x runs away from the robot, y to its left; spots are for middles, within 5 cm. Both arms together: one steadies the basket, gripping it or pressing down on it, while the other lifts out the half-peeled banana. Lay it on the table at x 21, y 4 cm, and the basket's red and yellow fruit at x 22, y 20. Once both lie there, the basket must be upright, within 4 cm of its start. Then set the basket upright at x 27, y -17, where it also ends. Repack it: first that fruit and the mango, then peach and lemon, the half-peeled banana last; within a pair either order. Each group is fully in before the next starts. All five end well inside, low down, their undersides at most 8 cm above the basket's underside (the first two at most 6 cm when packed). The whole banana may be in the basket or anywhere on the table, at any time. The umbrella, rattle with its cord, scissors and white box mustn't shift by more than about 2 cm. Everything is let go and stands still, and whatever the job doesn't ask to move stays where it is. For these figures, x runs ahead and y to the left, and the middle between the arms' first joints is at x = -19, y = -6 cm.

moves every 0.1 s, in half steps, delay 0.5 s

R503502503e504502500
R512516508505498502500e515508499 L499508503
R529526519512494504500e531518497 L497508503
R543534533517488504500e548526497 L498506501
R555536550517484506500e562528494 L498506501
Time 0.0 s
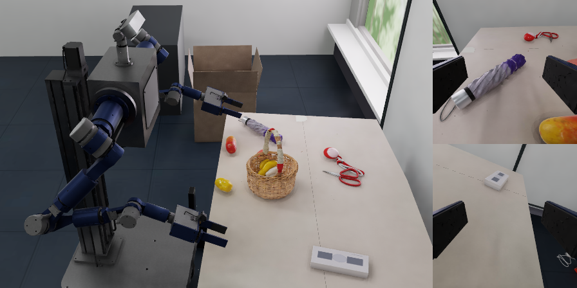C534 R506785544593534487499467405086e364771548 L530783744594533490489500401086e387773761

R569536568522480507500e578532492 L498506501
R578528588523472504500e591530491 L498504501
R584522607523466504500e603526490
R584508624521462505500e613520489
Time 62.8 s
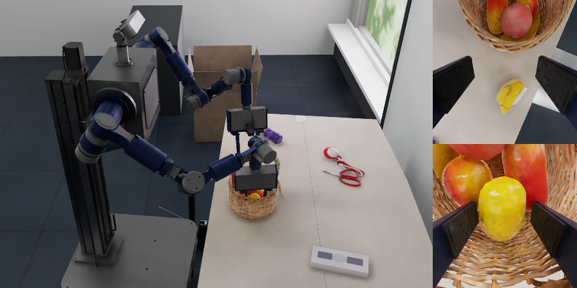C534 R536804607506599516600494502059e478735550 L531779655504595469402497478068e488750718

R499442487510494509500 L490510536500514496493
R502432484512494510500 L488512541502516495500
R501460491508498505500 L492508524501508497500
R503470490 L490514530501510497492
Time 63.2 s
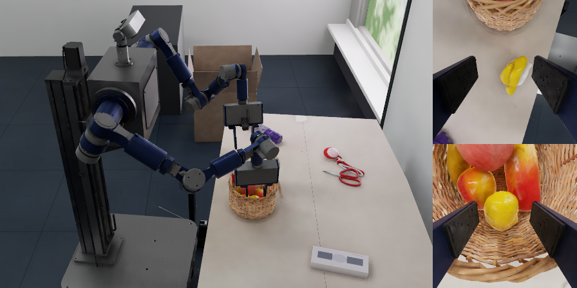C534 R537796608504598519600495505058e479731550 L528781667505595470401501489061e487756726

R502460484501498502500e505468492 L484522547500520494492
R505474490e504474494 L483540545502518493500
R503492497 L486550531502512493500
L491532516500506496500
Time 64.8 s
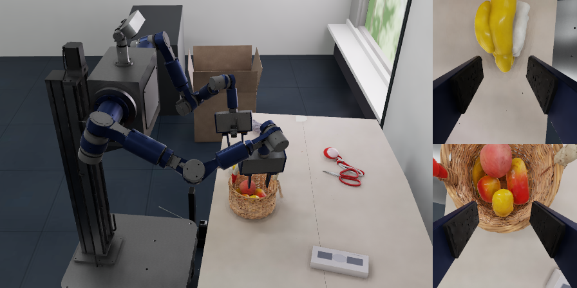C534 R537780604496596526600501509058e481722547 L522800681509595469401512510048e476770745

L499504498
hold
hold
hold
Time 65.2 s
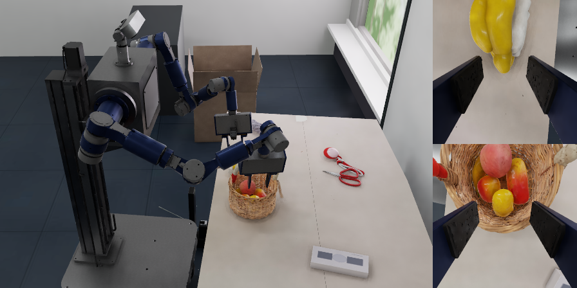C534 R537780604496596526600501509058e481722547 L522802681509594469401513510048e474771746

L503518497
L504534494
L502534495502502499500
L504528494
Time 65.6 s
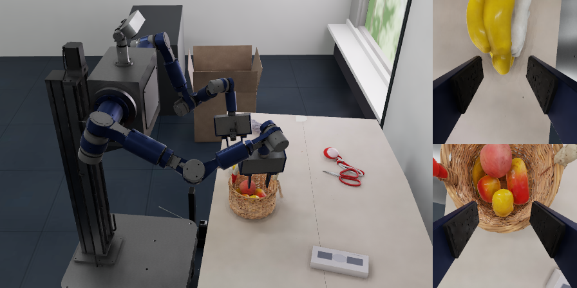C534 R537780604496596526600501509058e481722547 L522803681510594469401514510048e473772746

L502516495500502500460
L500506500501500502460
L500500500500500500475
L500500500500500500479
L500500500500500500479
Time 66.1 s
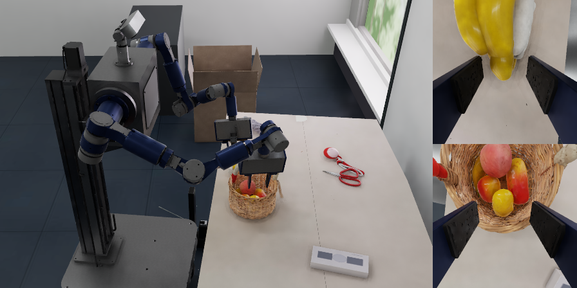C534 R537780604496596526600501509058e481722547 L522809680510594469402514511048e472773747

L500500500500500500479
R504482483509498501505 L500476500
R509464467516494502505 L500452500
R512450446523490504512 L509430495
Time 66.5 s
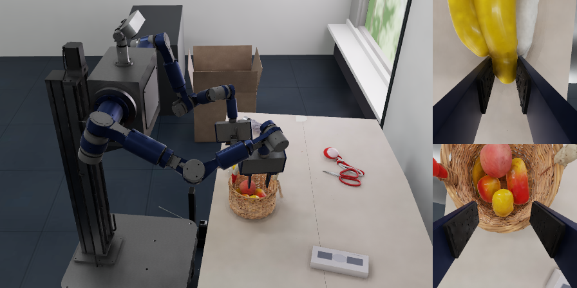C534 R537780604496596526600501509058e481722547 L523810679510595469402514512022e472773747

R513438439529488502510 L517416487
R513438439529488502512 L518416487
R511440440527488505509 L520418484
R509454456520492503507 L515440488
R506466472513496501500 L510458492
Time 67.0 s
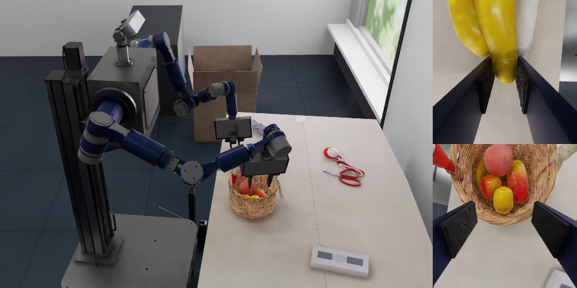C534 R538774598493593537599502516070e481719543 L522803680509595470402513512022e476770744

R504482488507498502500 L505478496
R501494497 L501492497
hold
hold
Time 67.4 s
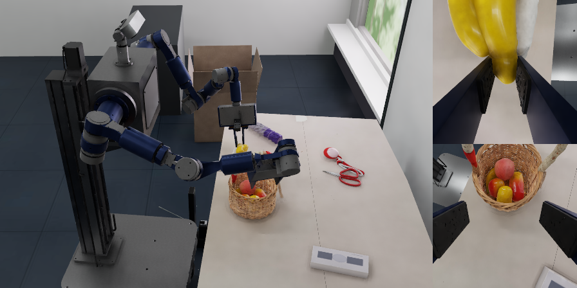C534 R541762585487584552597500524084e481711540 L526786677510595469402514512022e484763738

hold
L502498495500490504490
L502494489498480507490
L502490482497474510490
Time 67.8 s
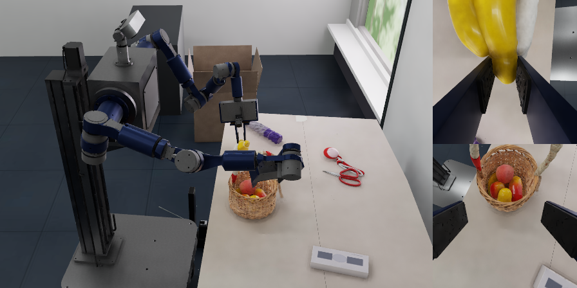C534 R541760583486582555597500525086e482705541 L527784676510595469402514512022e486761736

L503488480498468511490
L503486480499466513490
L503486480497466514490
L502486478496466512490
L502486478498468511490
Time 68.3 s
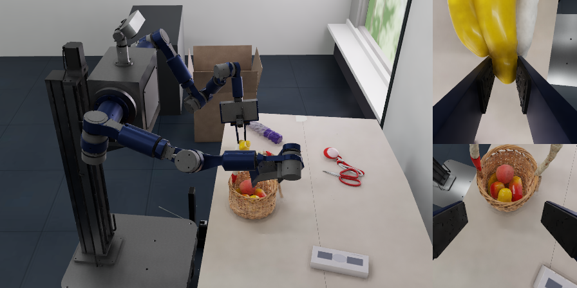C534 R541760583486582555597500525086e482705541 L527783674509595470400509499022e486760733

L504486477499468513490
L505486474499466513490
L505486468498466511490
L505486464498468511490
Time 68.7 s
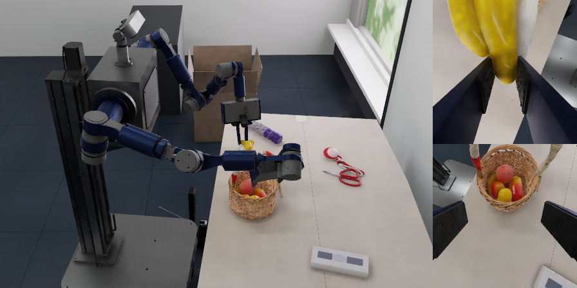C534 R541760583486582555597500525086e482705541 L528780670507595470404498472022e485757725

L508486454498472511490
L512486446497478508490
L511492440497490503490
L512498436496502501490
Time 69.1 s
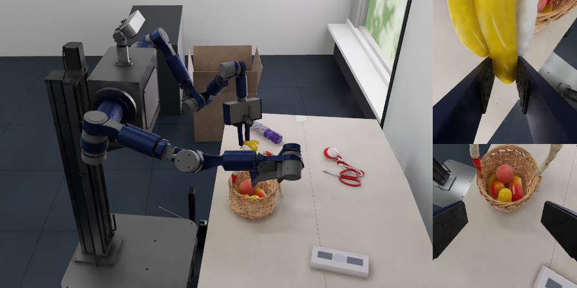C534 R541760583486582555597500525086e482705541 L529777664506595470415489449022e485754717

L512510436491508499490
L510516436489512498490
L509528439487512499490
L508534441484512498490
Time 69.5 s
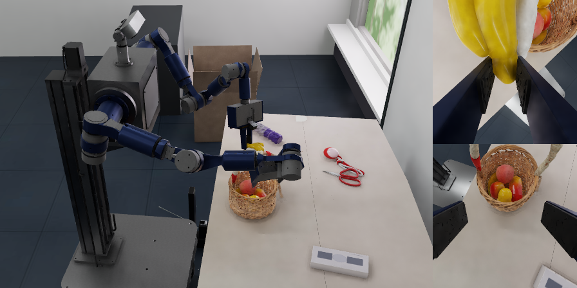C534 R541760583486582555597500525086e482705541 L531775653504595469425483436022e484749710

L508540448485508495490
L509544451486504492490
L508546454488500492490
L510550458488496492490
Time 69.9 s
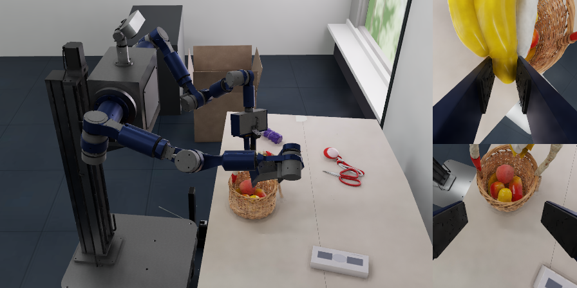C534 R541760583486582555597500525086e482705541 L534778640503592462420479443022e484746707

L508546471496492495490
L506542481504490500490
L505528490508490505490
L505522496509490507490
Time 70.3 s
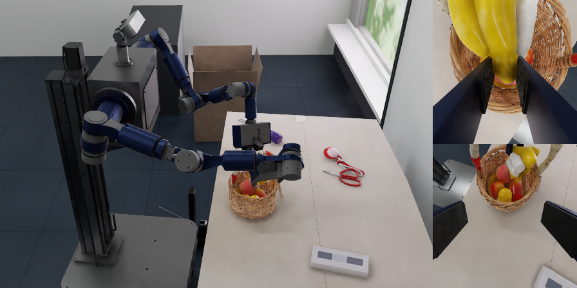C534 R541760583486582555597500525086e482705541 L536787629506587452417478449021e481750707

L504510499506494504516
L502502499501498502516
L500500500500500500508
hold
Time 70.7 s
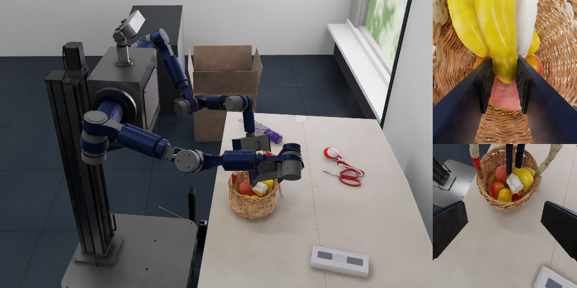C534 R541760583486582555597500525086e482705541 L537796624509588453421478443021e479752705

hold
hold
L497476514
L492454529500502500500
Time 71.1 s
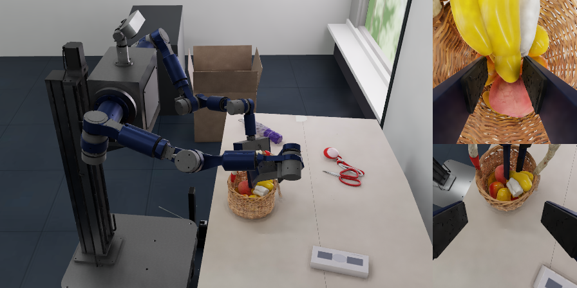C534 R541760583486582555597500525086e482705541 L537798624509589455423478440037e479750704

L491440544505504502500
L488434554508506503500
L493450543506512498500
L494478534506516493500
L493480539507518491500
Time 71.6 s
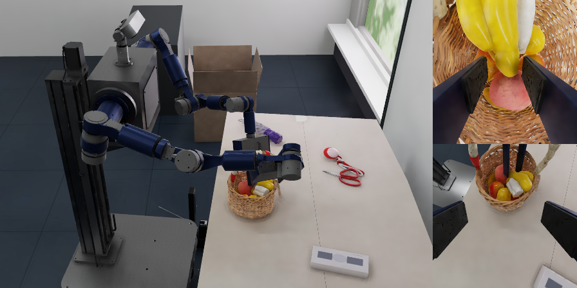C534 R541760583486582555597500525086e482705541 L536792626509589455422478441037e480749704

L492476546506522489500
L492466557506524489509
L494460562506524489509
L496454562503520492530
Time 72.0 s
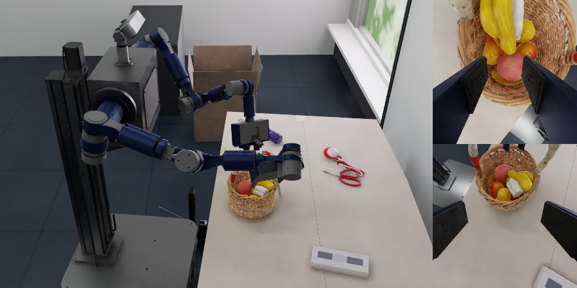C534 R541760583486582555597500525086e482705541 L534783635506591459419480445037e482748706

L497450559502514495528
L500460545500508496520
L501470532501506497513
L499488515
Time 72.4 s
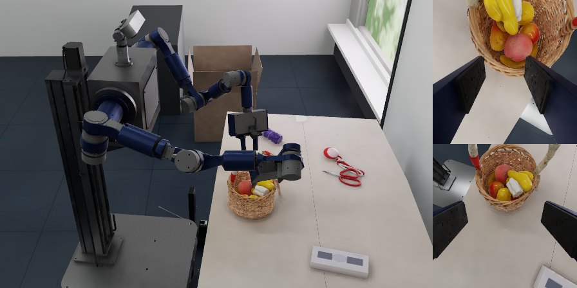C534 R541760583486582555597500525086e482705541 L532776647506593463408491461046e486749711

L500496504
hold
hold
hold
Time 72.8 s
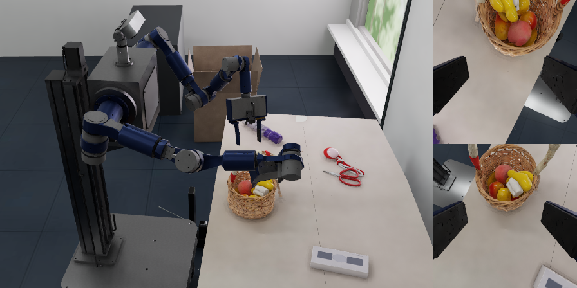C534 R541760583486582555597500525086e482705541 L532767657506593463405494469086e489747715

hold
hold
hold
hold
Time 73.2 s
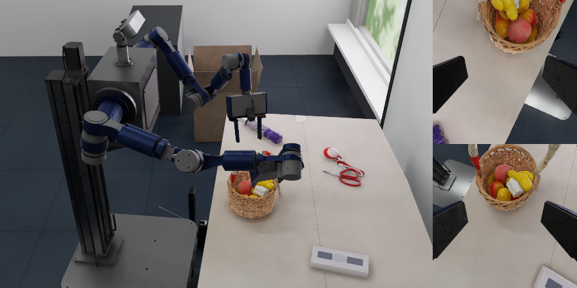C534 R541760583486582555597500525086e482705541 L532766658506593464405494469086e489747715

hold
hold
hold
hold
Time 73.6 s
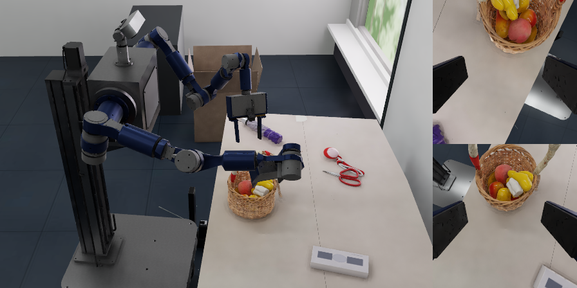C534 R541760583486582555597500525086e482705541 L532766658506593464405494469086e489747715

hold
hold
hold
hold
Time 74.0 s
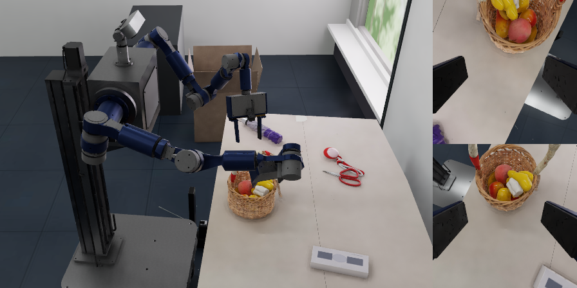C534 R541760583486582555597500525086e482705541 L532766658506593464405494469086e489747715

done
